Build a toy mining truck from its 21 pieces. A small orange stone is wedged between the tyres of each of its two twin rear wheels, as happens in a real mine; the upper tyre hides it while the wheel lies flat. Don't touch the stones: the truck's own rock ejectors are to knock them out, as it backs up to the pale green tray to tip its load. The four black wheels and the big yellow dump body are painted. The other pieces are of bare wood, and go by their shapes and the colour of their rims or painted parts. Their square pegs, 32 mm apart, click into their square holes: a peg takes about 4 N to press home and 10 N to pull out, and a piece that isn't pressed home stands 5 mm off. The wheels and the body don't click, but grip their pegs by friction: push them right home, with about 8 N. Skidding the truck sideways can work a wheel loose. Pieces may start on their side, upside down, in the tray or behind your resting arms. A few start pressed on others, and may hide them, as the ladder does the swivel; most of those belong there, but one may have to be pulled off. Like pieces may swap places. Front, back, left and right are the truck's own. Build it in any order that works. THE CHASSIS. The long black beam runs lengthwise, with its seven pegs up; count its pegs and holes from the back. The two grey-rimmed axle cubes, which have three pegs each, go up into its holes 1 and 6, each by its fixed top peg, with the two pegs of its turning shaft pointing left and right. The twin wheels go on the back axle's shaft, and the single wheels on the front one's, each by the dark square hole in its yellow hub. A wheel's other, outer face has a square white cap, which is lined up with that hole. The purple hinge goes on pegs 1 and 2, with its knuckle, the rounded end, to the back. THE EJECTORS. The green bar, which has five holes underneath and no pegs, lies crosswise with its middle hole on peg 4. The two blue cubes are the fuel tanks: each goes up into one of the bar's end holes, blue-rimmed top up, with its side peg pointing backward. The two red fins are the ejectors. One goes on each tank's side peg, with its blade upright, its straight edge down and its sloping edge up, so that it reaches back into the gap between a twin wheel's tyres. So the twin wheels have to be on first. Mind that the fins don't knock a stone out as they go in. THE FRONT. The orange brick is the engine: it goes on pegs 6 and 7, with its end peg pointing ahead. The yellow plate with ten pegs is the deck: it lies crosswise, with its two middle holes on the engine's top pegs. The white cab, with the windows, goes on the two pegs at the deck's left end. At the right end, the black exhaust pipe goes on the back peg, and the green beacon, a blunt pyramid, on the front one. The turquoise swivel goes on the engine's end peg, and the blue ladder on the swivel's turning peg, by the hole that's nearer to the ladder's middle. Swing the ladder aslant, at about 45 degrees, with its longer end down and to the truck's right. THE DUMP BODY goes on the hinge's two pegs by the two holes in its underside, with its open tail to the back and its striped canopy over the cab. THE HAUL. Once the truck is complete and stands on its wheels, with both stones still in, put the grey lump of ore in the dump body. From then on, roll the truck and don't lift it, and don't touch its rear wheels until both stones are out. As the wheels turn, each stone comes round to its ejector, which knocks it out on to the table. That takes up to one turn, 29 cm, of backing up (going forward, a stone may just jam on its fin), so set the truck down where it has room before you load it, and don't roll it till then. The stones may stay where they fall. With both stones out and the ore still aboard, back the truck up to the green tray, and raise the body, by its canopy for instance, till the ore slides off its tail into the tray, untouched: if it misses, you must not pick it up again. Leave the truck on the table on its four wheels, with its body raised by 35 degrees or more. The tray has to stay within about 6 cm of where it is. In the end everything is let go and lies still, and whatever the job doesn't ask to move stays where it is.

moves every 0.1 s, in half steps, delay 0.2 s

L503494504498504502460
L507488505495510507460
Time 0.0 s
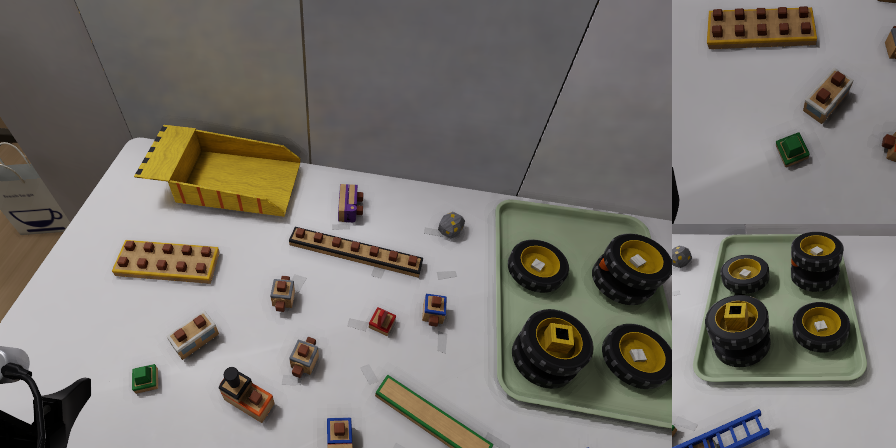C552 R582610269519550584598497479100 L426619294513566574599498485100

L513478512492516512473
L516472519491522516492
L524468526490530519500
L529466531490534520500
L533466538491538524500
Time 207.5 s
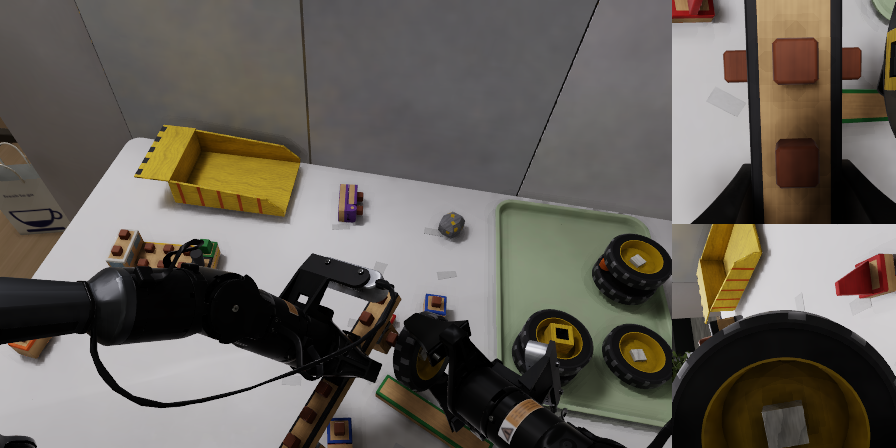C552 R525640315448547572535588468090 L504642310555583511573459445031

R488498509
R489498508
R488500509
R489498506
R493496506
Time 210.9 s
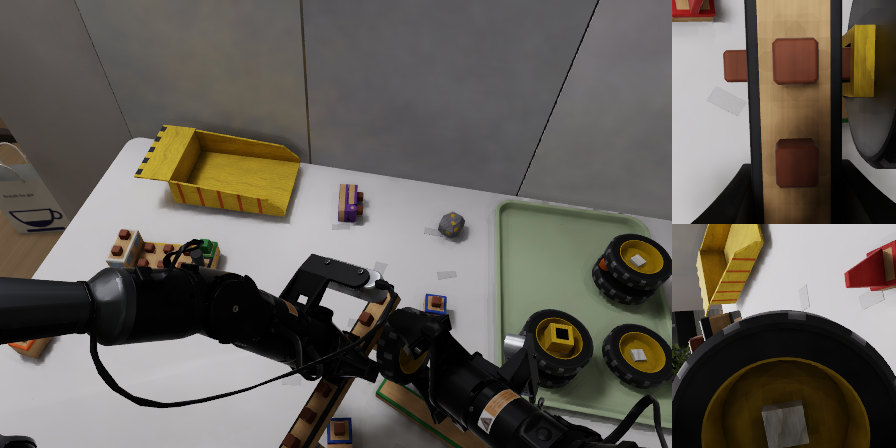C552 R520642317446546570535589469090 L503642310554583511573460445031

R491504504 L509492494
R488504502 L513490493
R488504502 L514488491501504496490
R486506503 L518484488501508496490
R484506503 L522482487503508495490
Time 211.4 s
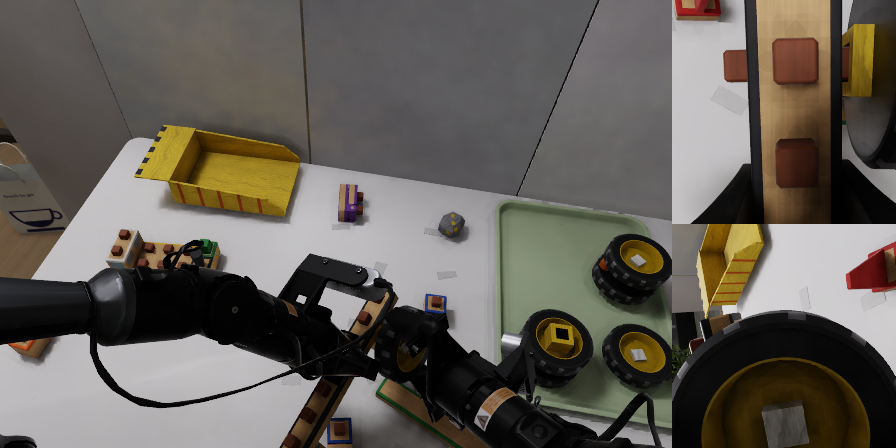C552 R520642318446546571535589469090 L503642310554583512574459446031

R486504501 L522482487503508495490
R487504499 L521482485503510495490
R489504498 L523482485505512495490
R489504498 L523482485505512495490
R489502498 L523482485505512495490
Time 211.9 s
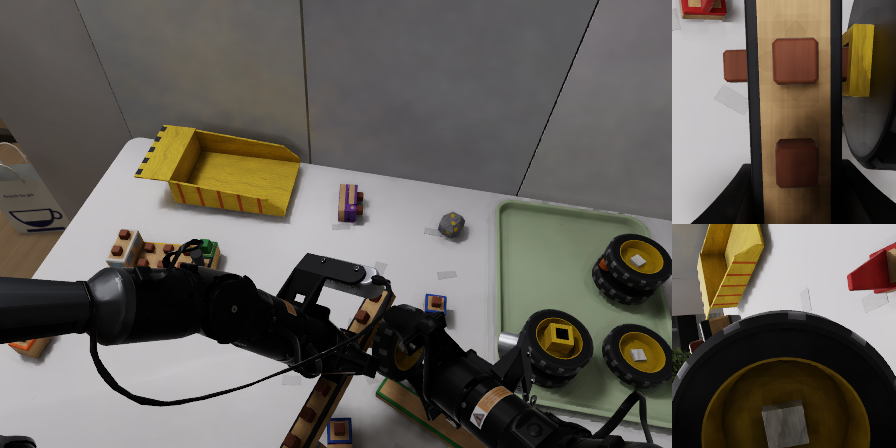C552 R519643319446545571534589469090 L503643310554583512575459448031

R489502498 L521482485505512495490
R491502498 L518486488503510495490
R495502497 L514490489504508497490
R497500496 L511494492502508498490
R501500496 L509496494502506498490
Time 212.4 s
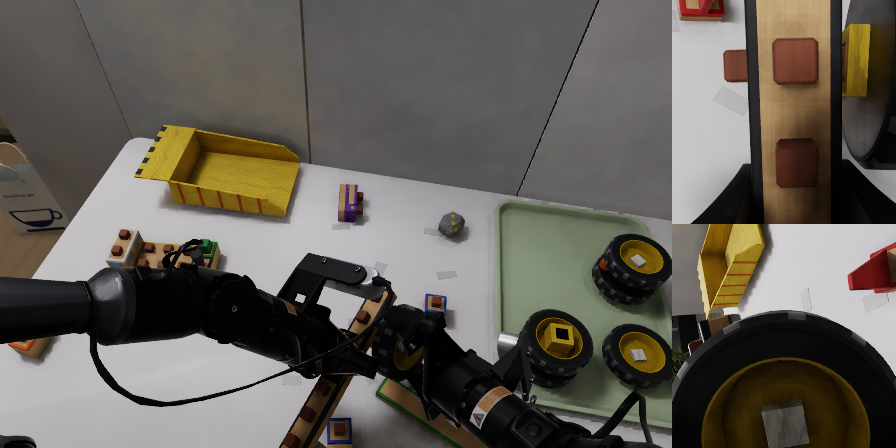C552 R519643319446545571534589469090 L503643310554583512574459447031

R503500495500498498490 L505500497502504500490
R503500495 L505500495
R503500495 L505500495
R503500495 L505500495
R503500495 L505498495
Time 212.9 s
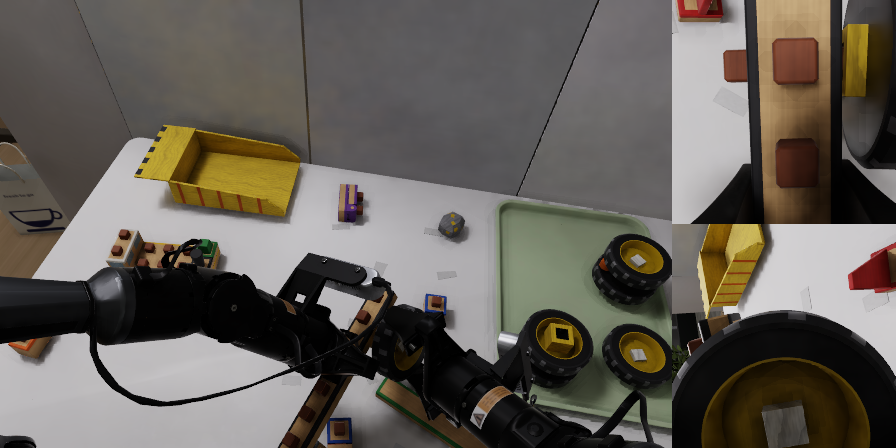C552 R519643319446545571534589469090 L503643310554583512574459446031

L505500495
L505500497
L505500497
L505498497
L504498497
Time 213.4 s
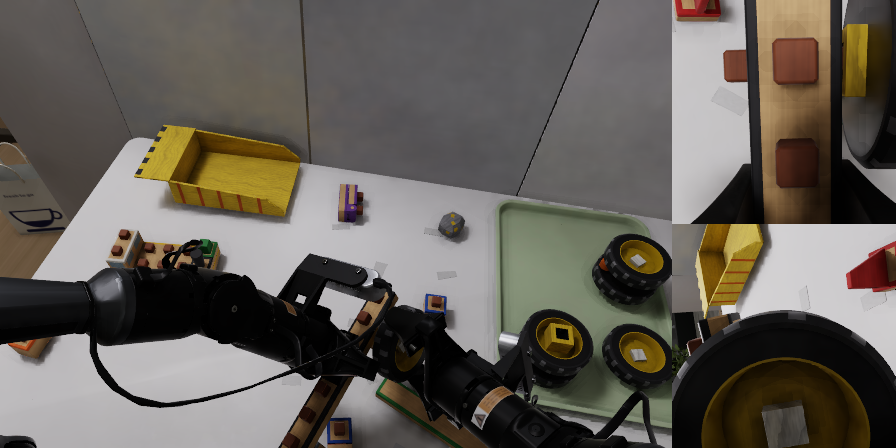C552 R519643318446546571535589469090 L503643310554583512574459446031

L504500497
L504500499
L504500499
L504498499
L504498499
L504500499
L504500499
R496500501 L505496497
R494502501 L509494496500502498490
R492502502 L511492494
R490504502500498500490 L513490493502504498490
R486504503 L515488493
R484504503 L516486490501504496490
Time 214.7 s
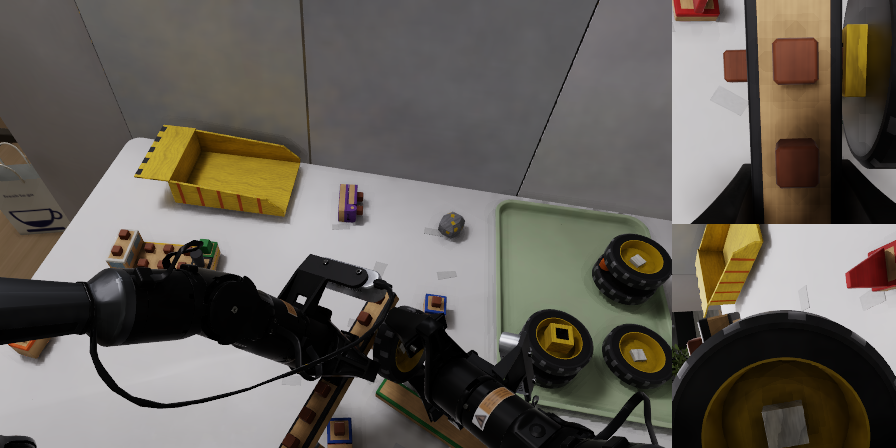C552 R519643318446546570535589469090 L503643310554583512574460446031

R482506504500496500490 L520484490503506495490
R481506506 L520482490503506493490
R483506506502496502490 L520482490503506493490
R482504504505496503490 L520482490503506495490
R484502503505500503490 L520482490503506495490
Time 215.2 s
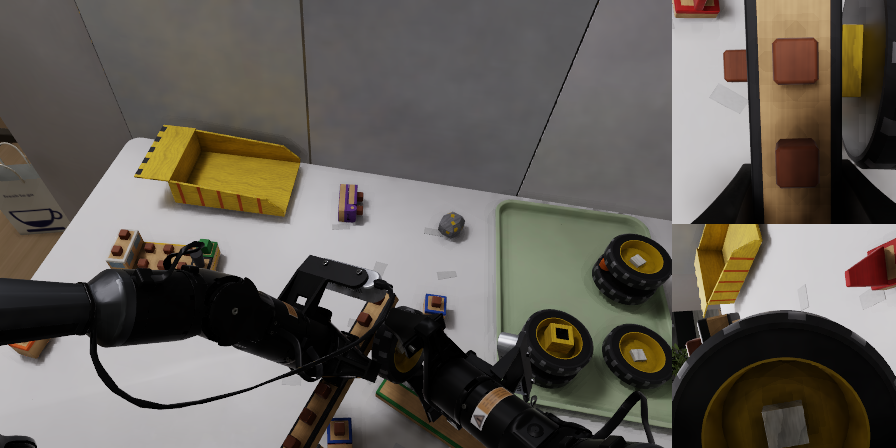C552 R519643318446546570535589469090 L503643310554583511574459447031

R486502501507502503490 L522482489503506493490
R486502501504504497490 L522480489503508493490
R486502501501504494490 L522480489503508493490
R486502503496500491490 L524480489501506494490
R486502503494496489490 L524480489501504494490
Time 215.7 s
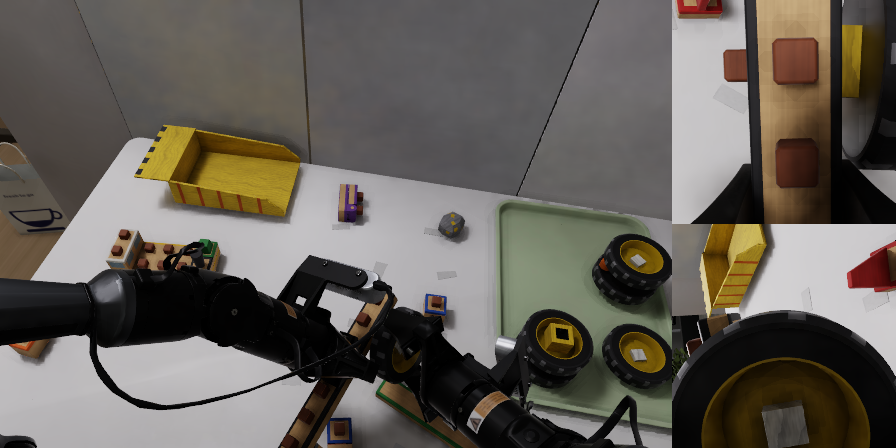C552 R518643318447544572534589470090 L503643310554584512574460445031

R487502505492490491490 L524480489500504492490
R487502505493488495490 L524480489500504492490
R487502505496486499490 L524480489503506493490
R486502503496486503490 L522480489503508493490
R488502502501490506490 L524480489503508493490
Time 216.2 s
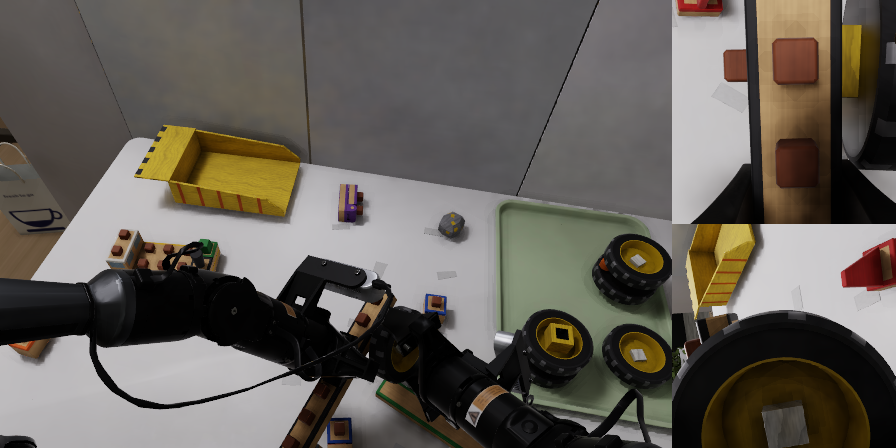C552 R518643318447549569537587468090 L503643310554583511574459447031

R488502502504492509490 L523480491505508495490
R486502503508498509490 L523480491505508495490
R488500502508500509490 L523480491505508495490
R488500502504502501490 L523478491505508493490
R488500502501504496490 L525478491503508493490
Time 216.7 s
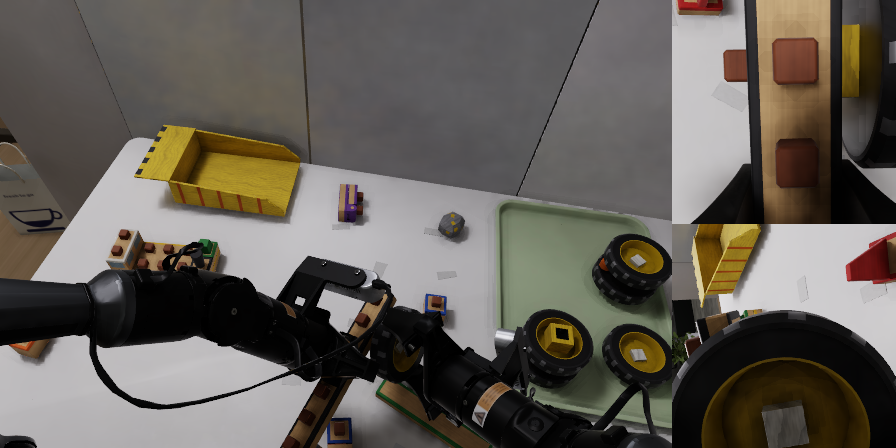C552 R518644318443546568535589470090 L503643310554584511574459447031

R490498502501504496490 L519484494503506495490
R494498501 L515488495501504496490
R498498502 L512490498
R498498502500502498490 L512490498
R500498502 L508494500502502498490
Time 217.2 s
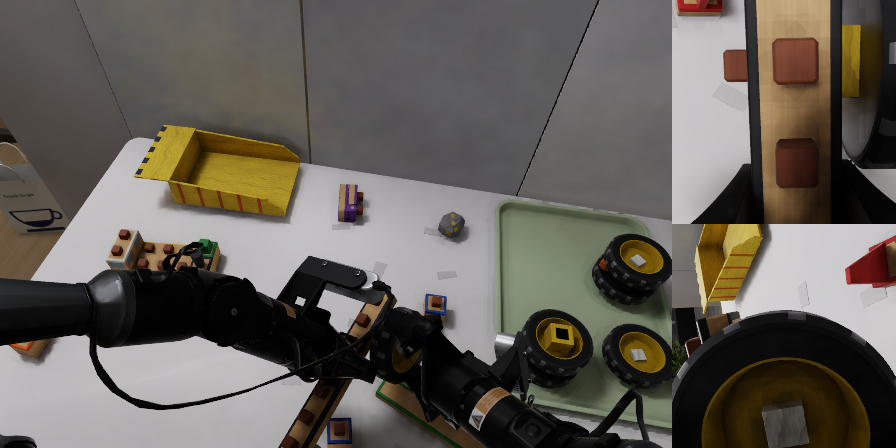C552 R518644318445545570535589470090 L503643310554584511574460446031

R502498502 L504500501
L502500502500500500490
hold
hold
hold
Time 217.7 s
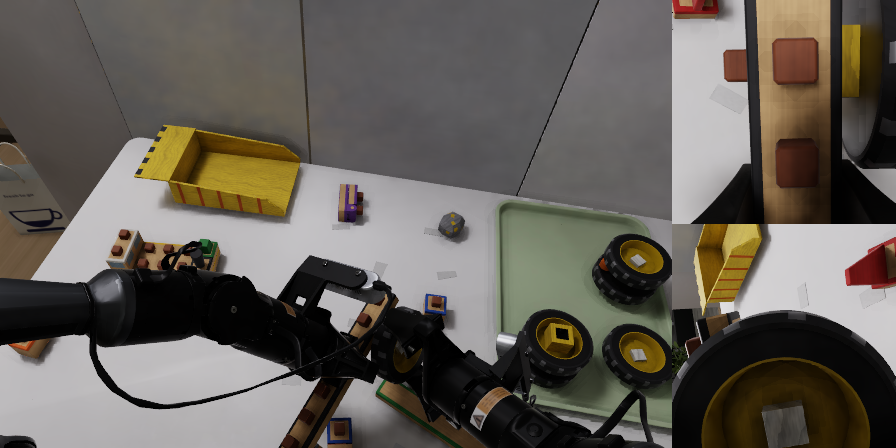C552 R518643318445546570535588470090 L503643310555583511573459445031

hold
hold
hold
hold
L502502502
R500500498 L500502500
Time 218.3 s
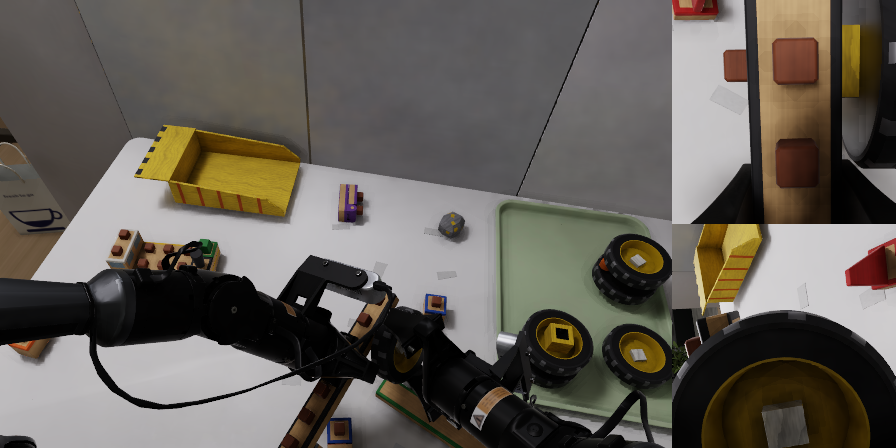C552 R519643318445546570536588470090 L503643310554583511573460445031

R500500498500500500514
R500500498500500500511
R500500498500500500509
hold
hold
hold
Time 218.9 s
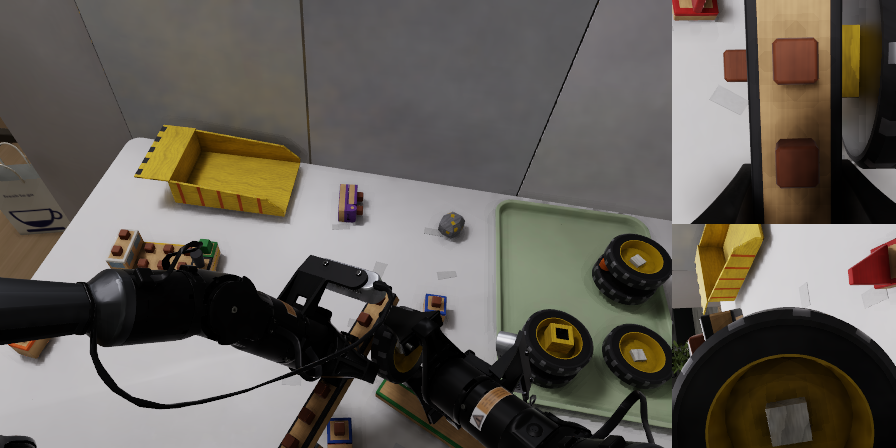C552 R518643318445546570536588470099 L503643310554583511573460445031

hold
hold
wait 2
R510494490 L489504504505502503490
R518488480 L479508506508504507490
R537480462 L458510513513506516490
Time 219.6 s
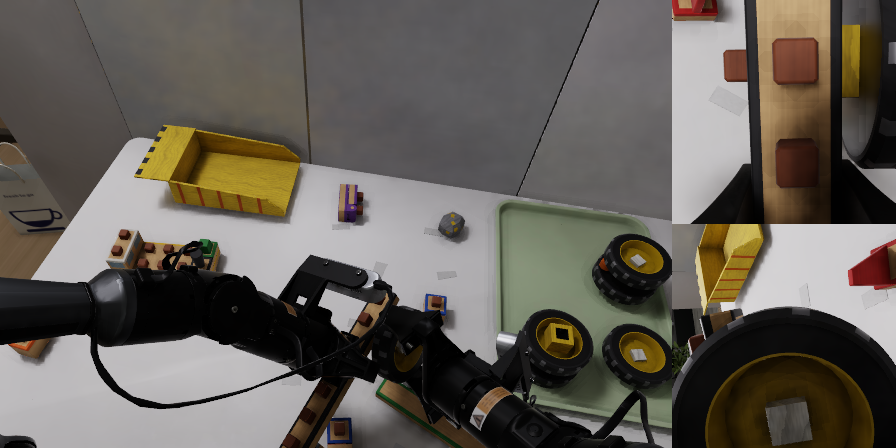C552 R518643318445546570536589470099 L503643310555583511573459445031

R551472450 L439510519519508521490
R539478463 L448506515515504515490
R542484497500504490500 L445500520517504515490
R551482528504508481500 L439494529524504515490
R551478536506510478500 L438494534524504515490
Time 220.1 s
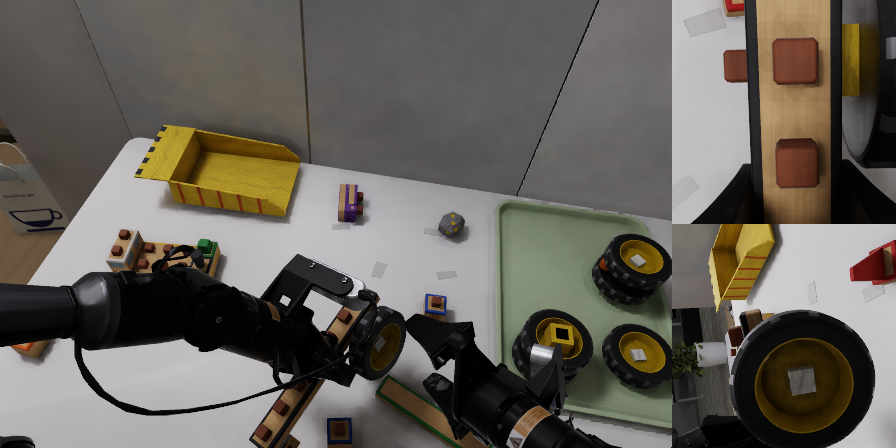C552 R524636312445544571534589471099 L496645313548586517574471439031

R551482549503510475500 L438492536526504515490
R554490560500512471500 L438488536528504515490
R554496562498512470500 L442484535529504512490
R560502561493512467500 L445480538532506514490
R568514559489512466500 L449478539533508511490
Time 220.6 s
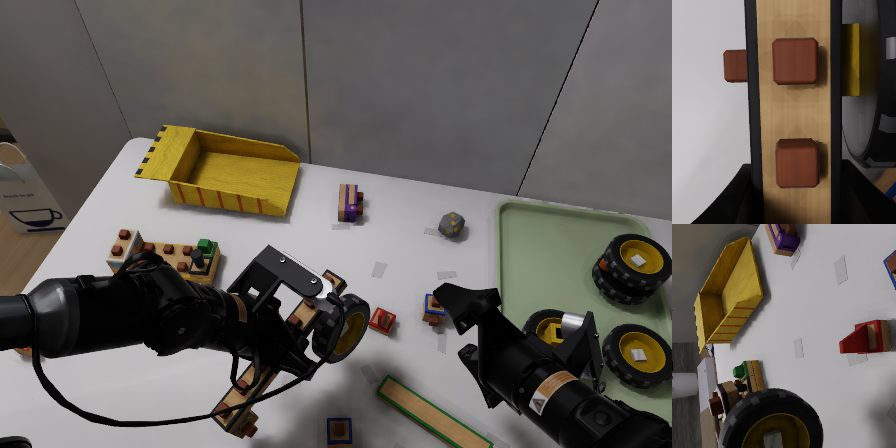C552 R535632321458550576545584470099 L483644319539587530574490433031

R566518551486512470500 L457476538531508510490
R569522547484512471500 L462474535531512510490
R575524544481510469500 L464474532533514509490
R569524539482508471500 L469474529530512508490
R574528531478508474500 L473474526528516508490
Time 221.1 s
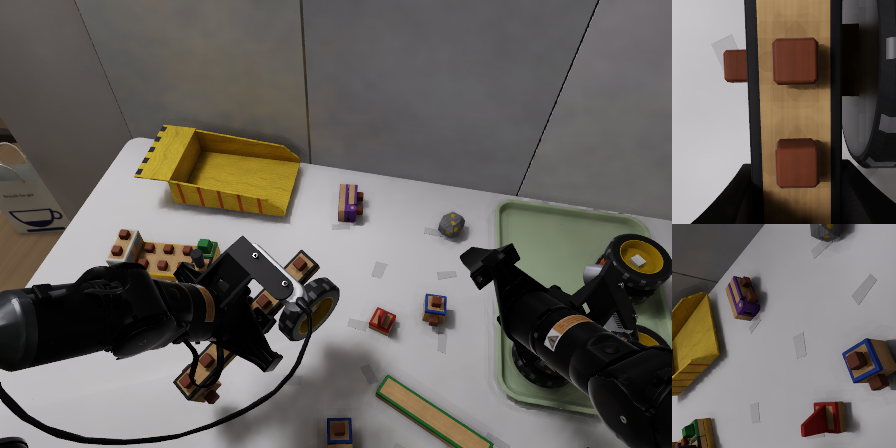C552 R546632331473560576557573462099 L474642325533584543570509429031

R580530530476508472500 L474472524529518510490
R574530523476506474500 L480474521527518511490
R577532518473506477500 L481476518527520513490
R583534513471506478500 L483476516529522512490
R575532509474504481500 L486478513527520511490
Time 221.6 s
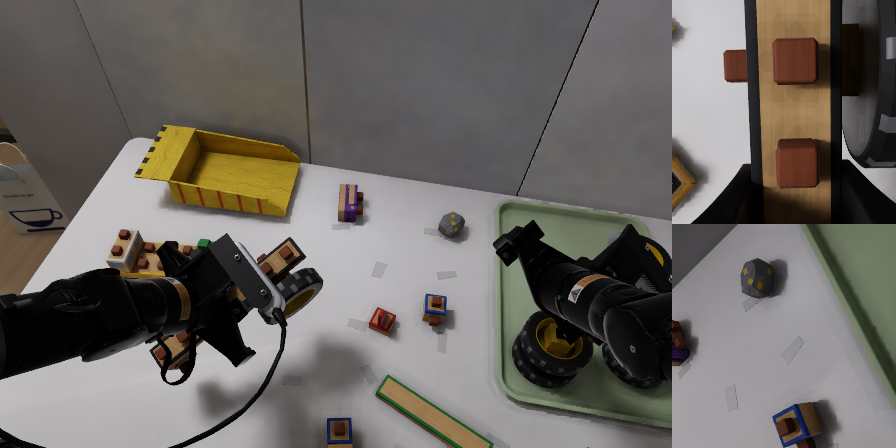C552 R562636339491574567568554450099 L468638331533577555559529425031

R578534502470504482500 L488478513525520513490
R581536497466504483500 L488478513525522513490
R573532495468504486500 L490480510523520512490
R575534486467502489500 L493480506523522513490
R580536481463502489500 L493482506524524515490
